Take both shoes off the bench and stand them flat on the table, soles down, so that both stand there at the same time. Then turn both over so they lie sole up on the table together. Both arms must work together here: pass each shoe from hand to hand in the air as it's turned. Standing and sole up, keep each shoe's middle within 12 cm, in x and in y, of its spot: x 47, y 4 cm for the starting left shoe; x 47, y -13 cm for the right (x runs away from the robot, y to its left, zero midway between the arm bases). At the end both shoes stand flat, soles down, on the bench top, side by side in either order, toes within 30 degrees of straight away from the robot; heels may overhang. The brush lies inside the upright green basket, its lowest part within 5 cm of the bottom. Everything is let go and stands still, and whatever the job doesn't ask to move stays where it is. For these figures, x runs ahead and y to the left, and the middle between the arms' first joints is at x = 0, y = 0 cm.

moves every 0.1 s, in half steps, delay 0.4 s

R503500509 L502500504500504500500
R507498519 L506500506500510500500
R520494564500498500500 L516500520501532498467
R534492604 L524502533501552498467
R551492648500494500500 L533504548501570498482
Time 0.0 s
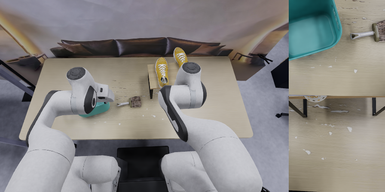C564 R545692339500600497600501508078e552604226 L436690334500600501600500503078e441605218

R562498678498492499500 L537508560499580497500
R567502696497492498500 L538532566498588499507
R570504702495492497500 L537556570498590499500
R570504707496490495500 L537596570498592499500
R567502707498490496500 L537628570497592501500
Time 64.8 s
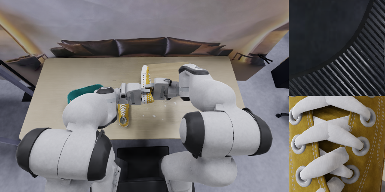C564 R500688353400499496499600500069e552600274 L506687345600500504500400502076e453600261

L501500498500500500460
L501500498500500500460
L501500498500500500460
L501500498500500500460
hold
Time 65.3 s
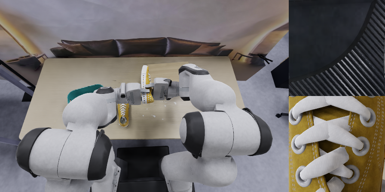C564 R500688353400499496499600500069e552600274 L506688345600501504500400502067e453600261

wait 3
R500502500500500500514
R500502500500500500510
R500502500500500500509
R500502500500500500506
hold
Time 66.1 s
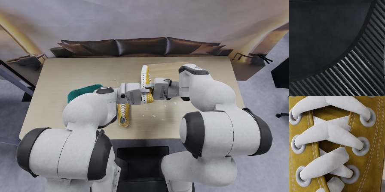C564 R500688353400499496499600500069e552600274 L506688345600501504500400502067e453600261

R500504500 L498496503
R500504500 L498496503
R500504500 L499496502
hold
R507504500
R512504501
R548504503
R588502505
R633500509
R663496514 L500498500499500502490
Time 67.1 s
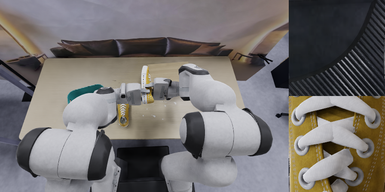C564 R500688353400500495500600500078e552600274 L506688345600500504500400503067e453600261

R680496518 L501500496496498514490
R684500519 L503502492490496527490
R669504520 L505504484481490550490
R654506520 L505506477476486568490
R608510518501496506500 L504506469475482582490
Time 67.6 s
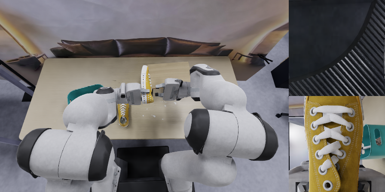C564 R518688352400502496502600500078e556600274 L506687345600501504501400502067e455600259

R568510516502494504500 L500506464477482590490
R533512512504494505500 L492512461476480594490
R513508509504494505500 L487520465475478596490
R508506506504496505500 L484558470473478595490e573576404
R508504503504496505500 L484592477474478593490e567564446
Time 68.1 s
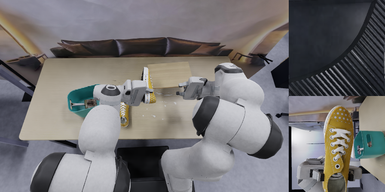C564 R546687354400501498501600498078e562602280 L509688344595530507529406516067e466604243

R508504503504496505500 L486638481474478591490
R508504503504496505500 L487668484474478591490
R508504503 L487686491473478588490
R508504503 L488690499474480586490e598552572
R506502502 L490688508479482572490e600558585
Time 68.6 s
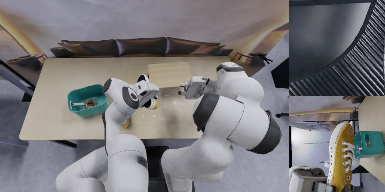C564 R548688355400501497501600498078e563603283 L509695337563577506571439534067e481617221

Re501500503 L493628514487488549490e564530578
Re499498497 L492570519492494526490e527502564
Re499498494 L492522519498498513490e495476552
Re499498494 L493500517e475458546
L499552509494496513490
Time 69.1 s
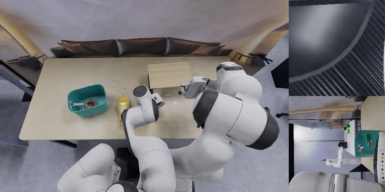C564 R549688355400499495499600500078e563604286 L509729332518598496586486549067e495626226

Re499498494 L501554503493496510490e503482564
Re499498494 L501548503493498507490e497480563
L498560506497500505490
Re499498494 L501542506e498486554
Re499498494 L501532503e490478551
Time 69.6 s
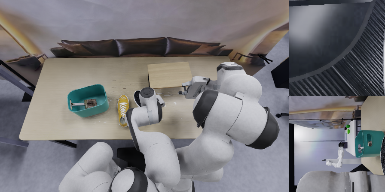C564 R549688355400499496499600500078e563604286 L509738333508600495586496552067e499627233

L501552503
Re499498494 L502540504e497492551
L501542503
Re499498494 L502526504e497492541
L502526504
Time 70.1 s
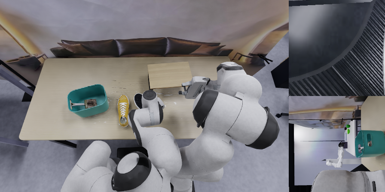C564 R549688355400499496499600500078e563604286 L508747333504600493585500552067e501627242

Re498498496 L502518504e491488535
L502518504
L501518503
L501518503
Re498500499 L501514503e494492527
